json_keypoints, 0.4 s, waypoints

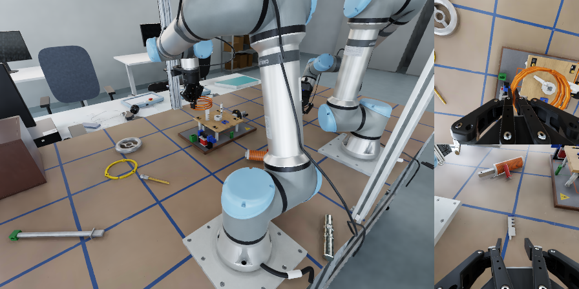R 333 -350 71, -15 57 -81, 97 25 0, 48. L 571 142 194, 0 -2 -100, 20 -98 2, 7. Camera -235 641 579, 66 -52 -54, -63 -78 -1
{"right": {"points": [350.8, -418.1, 168.0, 300.4, -358.7, 70.6, 366.0, -341.6, 70.7]}, "left": {"points": [571.0, 144.7, 313.9, 573.3, 129.1, 194.2, 568.0, 155.6, 193.7]}}

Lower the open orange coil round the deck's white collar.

{"right": {"points": [350.7, -418.0, 168.0, 300.8, -358.6, 70.5, 365.7, -341.7, 70.7]}, "left": {"points": [530.0, 56.9, 327.7, 533.2, 45.2, 207.9, 526.7, 64.2, 207.6]}}
